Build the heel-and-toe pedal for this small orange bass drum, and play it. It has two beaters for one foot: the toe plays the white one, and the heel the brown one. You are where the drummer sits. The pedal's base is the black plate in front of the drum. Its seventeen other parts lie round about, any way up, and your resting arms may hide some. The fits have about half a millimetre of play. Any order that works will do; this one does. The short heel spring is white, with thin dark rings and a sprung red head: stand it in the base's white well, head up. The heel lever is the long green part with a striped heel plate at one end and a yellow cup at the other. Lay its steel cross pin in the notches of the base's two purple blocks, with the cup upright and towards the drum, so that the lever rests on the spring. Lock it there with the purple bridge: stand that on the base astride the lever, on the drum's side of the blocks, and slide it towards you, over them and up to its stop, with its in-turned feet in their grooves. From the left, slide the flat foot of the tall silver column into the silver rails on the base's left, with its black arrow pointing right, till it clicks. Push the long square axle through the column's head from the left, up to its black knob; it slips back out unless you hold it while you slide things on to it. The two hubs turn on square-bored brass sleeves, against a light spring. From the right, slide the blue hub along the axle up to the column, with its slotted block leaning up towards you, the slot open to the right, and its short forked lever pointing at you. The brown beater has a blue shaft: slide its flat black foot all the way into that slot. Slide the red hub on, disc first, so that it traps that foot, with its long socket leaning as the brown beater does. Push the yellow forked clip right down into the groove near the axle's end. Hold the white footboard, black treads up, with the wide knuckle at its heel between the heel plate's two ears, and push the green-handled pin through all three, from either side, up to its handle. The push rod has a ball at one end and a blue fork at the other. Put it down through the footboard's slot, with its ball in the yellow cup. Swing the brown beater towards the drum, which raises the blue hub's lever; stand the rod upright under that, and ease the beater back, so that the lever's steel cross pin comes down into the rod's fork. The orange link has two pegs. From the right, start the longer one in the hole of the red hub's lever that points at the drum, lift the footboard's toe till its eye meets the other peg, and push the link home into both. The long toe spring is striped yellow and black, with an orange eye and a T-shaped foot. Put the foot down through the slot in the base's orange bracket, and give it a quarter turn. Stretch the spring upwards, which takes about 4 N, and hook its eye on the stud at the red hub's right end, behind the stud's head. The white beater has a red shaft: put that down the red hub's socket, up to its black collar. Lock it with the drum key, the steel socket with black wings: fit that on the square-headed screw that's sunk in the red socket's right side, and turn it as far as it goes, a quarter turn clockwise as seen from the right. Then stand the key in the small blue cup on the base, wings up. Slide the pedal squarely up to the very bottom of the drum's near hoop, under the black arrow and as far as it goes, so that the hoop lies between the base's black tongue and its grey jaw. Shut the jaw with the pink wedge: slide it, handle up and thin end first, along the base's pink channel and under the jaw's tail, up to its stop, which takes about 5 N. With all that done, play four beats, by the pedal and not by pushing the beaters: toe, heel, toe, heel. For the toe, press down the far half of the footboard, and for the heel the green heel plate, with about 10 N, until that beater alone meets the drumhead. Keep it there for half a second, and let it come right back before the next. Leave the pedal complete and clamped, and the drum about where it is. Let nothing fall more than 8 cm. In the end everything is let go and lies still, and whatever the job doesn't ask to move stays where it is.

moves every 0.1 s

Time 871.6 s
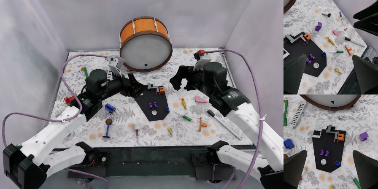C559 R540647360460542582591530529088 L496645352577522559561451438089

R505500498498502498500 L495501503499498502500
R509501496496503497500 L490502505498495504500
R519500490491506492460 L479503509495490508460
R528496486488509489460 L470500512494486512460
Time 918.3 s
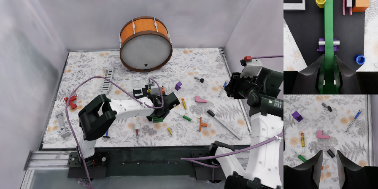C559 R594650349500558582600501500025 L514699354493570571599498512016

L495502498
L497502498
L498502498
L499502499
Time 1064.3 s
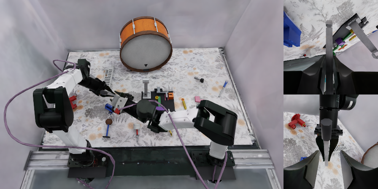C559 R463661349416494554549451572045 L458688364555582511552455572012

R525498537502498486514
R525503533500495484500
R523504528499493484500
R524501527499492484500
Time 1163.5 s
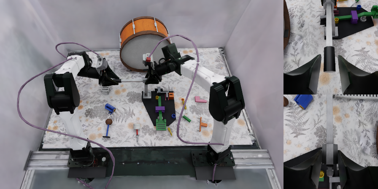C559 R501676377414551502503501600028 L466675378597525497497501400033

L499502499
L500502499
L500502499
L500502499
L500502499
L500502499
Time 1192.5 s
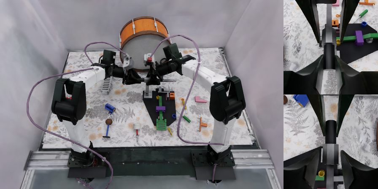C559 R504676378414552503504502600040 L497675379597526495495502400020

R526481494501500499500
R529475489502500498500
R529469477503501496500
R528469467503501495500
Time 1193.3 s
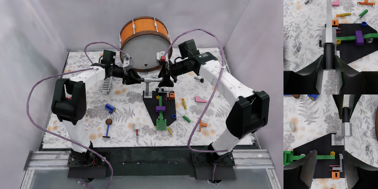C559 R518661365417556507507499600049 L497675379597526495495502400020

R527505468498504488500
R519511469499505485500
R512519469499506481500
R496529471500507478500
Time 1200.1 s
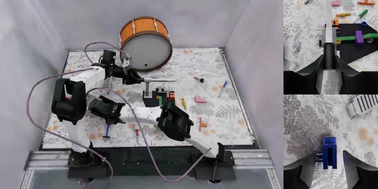C559 R447703352457564563552460576049 L497675379597526495495502400020

R497510506498498498500
R498510505498497498500
R500510504498497497500
R500510503498497497500
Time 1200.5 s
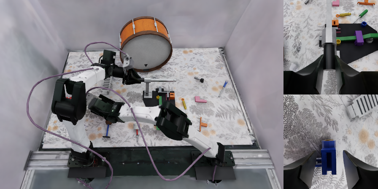C559 R446704354457564563553461575049 L497675379597526495495502400020

R499508501498497497500
R500507499498496497500
R502507498498496497500
R503507498498496497500
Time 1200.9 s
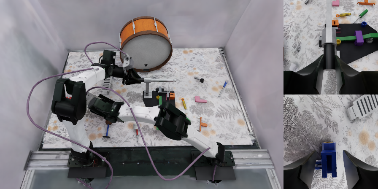C559 R445704355457564564553461575049 L497675379597526495495502400020

R503507498498497497500
R503506499498497497500
R503506499499498497500
R503505499499499497500
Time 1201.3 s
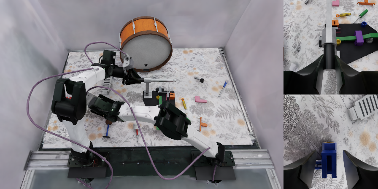C559 R445705355456565562550461577049 L497675379597526495495502400020

R503505499
R502504499
R501502499
hold
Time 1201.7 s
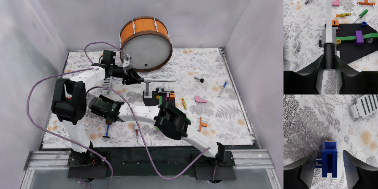C559 R446706354457567561549461578049 L497675379597526495495502400020

hold
hold
hold
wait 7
R499499501501500501460
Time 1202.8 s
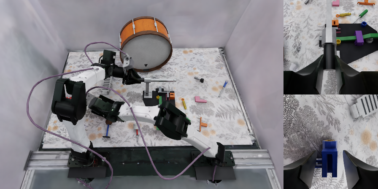C559 R446706354457567561549461578043 L497675379597526495495502400020

R500499501501500500460
R500500501501500500463
R500500501500500500475
R500500501500500500475
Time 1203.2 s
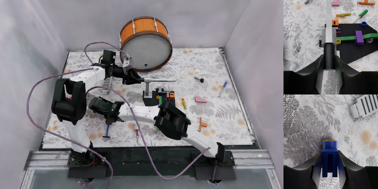C559 R446706354457567561549461578026 L497675379597526495495502400020

R500500501500500500475
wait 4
R500495500
R500490500
R499479499
R498469498501499500490
R491462497505497502490
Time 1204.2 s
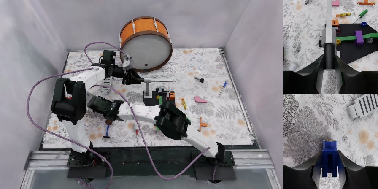C559 R445703355458567561549460578026 L497675379597526495495502400020

R487462496509494502490
R490465496512491499490
R490464494515488498490
R504463495511485494490
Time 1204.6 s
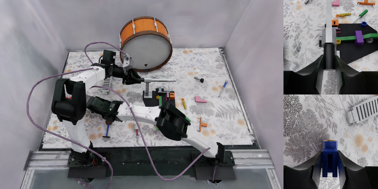C559 R444701354456566561540453579026 L497675379597526495495502400020

R519464498507484491490
R530462496502483489490
R530456490498481491490
R524456482494479495490
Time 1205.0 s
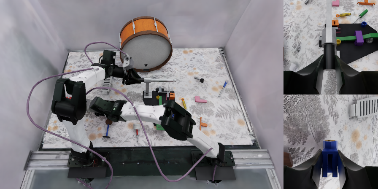C559 R451699352457571555520448583026 L497675379597526495495502400020

R518462472490478498490
R521470474489479497490
R527476481490480495490
R534474497496484494490
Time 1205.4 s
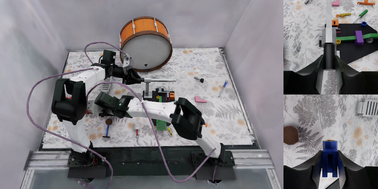C559 R457695347453579540503456590026 L497675379597526495495502400020

R538470512502487493490
R534467517505490495490
R530460507500493501490
R528457494494495505490
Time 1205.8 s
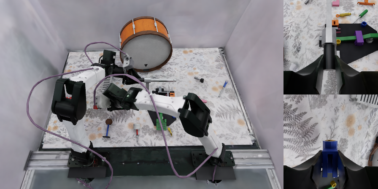C559 R467691353456581540495454589026 L497675379597526495495502400020

R529453480487497510490
R527449470482499514490
R527449462477500516490
R528451458474502516490
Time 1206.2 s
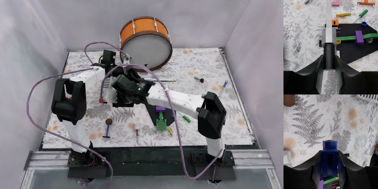C559 R475678348448581528499467594026 L497675379597526495495502400020

R530455454472503516490
R532459450470503515490
R532460447470503514490
R531458446470502514490
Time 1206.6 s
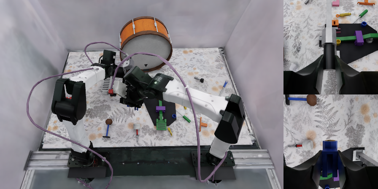C559 R483668339439578513507489599026 L497675379597526495495502400020

R530464462477501513490
R530470478484500511490
R530481500494500508490
R529489514502499505490
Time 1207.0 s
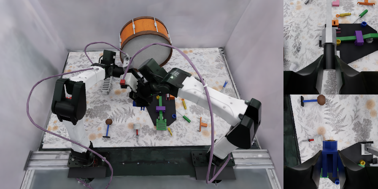C559 R492660338433574508512500599026 L497675379597526495495502400020

R528494521508498503490
R518493511507496504490
R518490513510495504490
R520487518513495504490
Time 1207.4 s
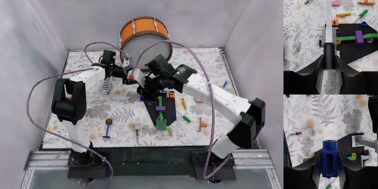C559 R499663345435575513514495599026 L497675379597526495495502400020

R524486526516495504490
R519486521514496504490
R521487522515496503490
R522487521516496502490
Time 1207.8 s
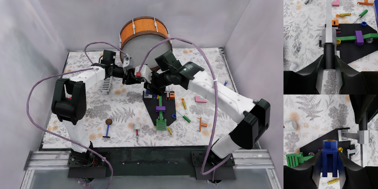C559 R507663354436574521513484598026 L497675379597526495495502400020

R528488525518496501490
R523486520516497502490
R525485522517498501490
R525485521517497500490
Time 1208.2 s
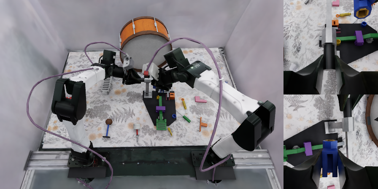C559 R515663362439573529513473595026 L497675379597526495495502400020

R529486524519497499490
R523486518516497500490
R527486519516498498490
R527485518517497497490
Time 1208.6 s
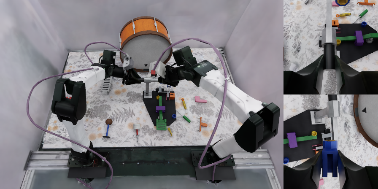C559 R524663369442572538512462592026 L497675379597526495495502400020

R533485521519497496490
R527486516516498498490
R529485516516498497490
R529484516517497495490
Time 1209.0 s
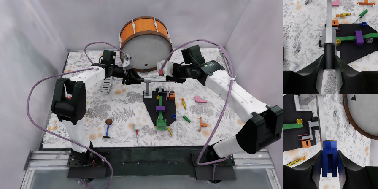C559 R534663374447572545511453587026 L497675379597526495495502400020

R534485517518497494490
R527485513516498495490
R530484512516498494490
R530484512517498493490
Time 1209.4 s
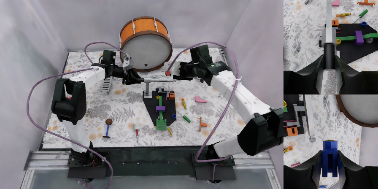C559 R544663379453571553507444582026 L497675379597526495495502400020

R537484513518498492490
R530484510515498494490
R528487508513497494490
R525491506512495495490
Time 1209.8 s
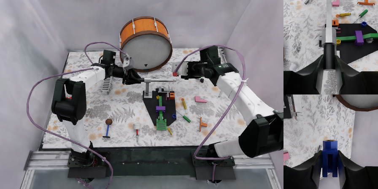C559 R556662383460569560502436576026 L497675379597526495495502400020

R512502498505492501490
R501510491499490508490
R485511485494488515490
R475513481491486517490
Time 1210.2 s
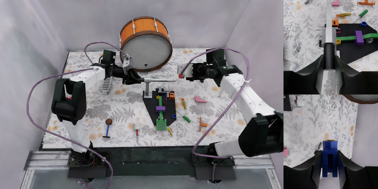C559 R562665383458570558502436577026 L497675379597526495495502400020

R474513481490487517490
R477515480489489516490
R480515480489491515490
R482513480489492514490
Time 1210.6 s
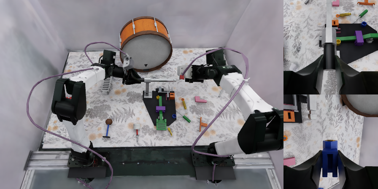C559 R556669380445568549502443582026 L497675379597526495495502400020

R483511481490493513490
R484510481490493513490
R486508483492495511490
R487507482491495511490
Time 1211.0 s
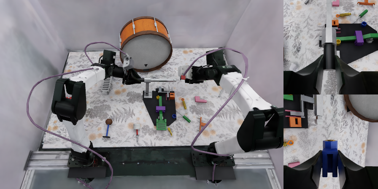C559 R555670379440567544502446584026 L497675379597526495495502400020

R486508481491495511490
R487507482491495511490
R488506484492496510490
R489505485493497509490
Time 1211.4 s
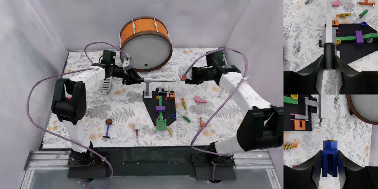C559 R554672377437566541503450586026 L497675379597526495495502400020

R490504486494497508490
R491503486495497507490
R491503486495497507490
R492502488496497506490
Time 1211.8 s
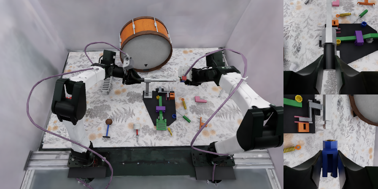C559 R553673376435566538503453588026 L497675379597526495495502400020

R493499492497498505490
R495496495499499503490
R498496498
R499496499
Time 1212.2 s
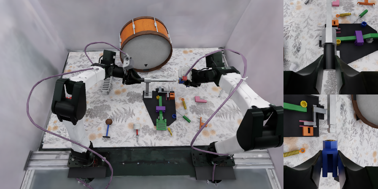C559 R551673374432564535504455589026 L497675379597526495495502400020

R500496499
R500497500
R501497500
R501497500
R501498501
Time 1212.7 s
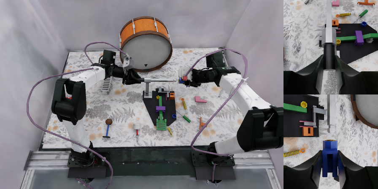C559 R551673374432564535504455589026 L497675379597526495495502400020

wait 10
R498500500501500499490
R495499500502500498490
R496499500502500498490
R493498500503501497490
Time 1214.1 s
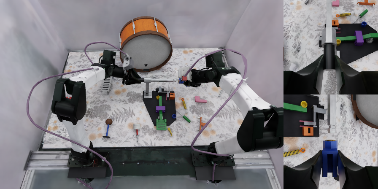C559 R551673374432565536504455589026 L497675379597525495495502400020

R491497501503501497490
R492497501503501497490
R493498502503501498490
R495498503503501499490
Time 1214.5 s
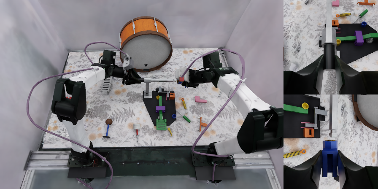C559 R549673373434566536503455589026 L497675379597525495495502400020

R496498504503501500490
R497498503503500500490
R497498503503500500490
R498498503503500500490
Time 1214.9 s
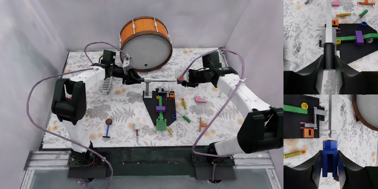C559 R548672373434566536503454589026 L497675379597525495495502400020

R498498503503500500490
R498498502
R498499501
hold
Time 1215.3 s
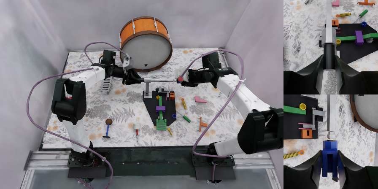C559 R548672374434565537503452588026 L497675379597525495495502400020

hold
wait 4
R499500500
R498499499501500500490
R497499499
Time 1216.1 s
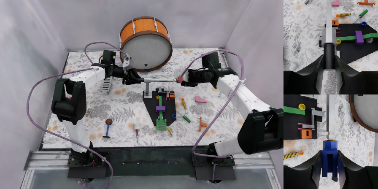C559 R548672374434565538503452588026 L497675379597525495495502400020

R497499499
R498498501
R498499502
R498499501
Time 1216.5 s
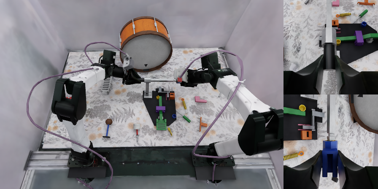C559 R547672374434565538503451587026 L497675379597525495495502400020

R496499501
R495500501
R495500501
R496500501
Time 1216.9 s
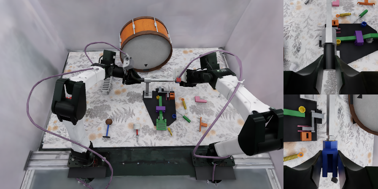C559 R546672374434565539503451587026 L497675379597525495495502400020

R497500501
hold
hold
hold
R498500500500500500509
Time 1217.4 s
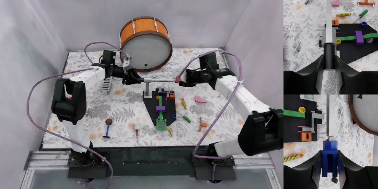C559 R545672374434565539503451587026 L497675379597525495495502400020

R498500500
R495500500
R493500500
R492500500
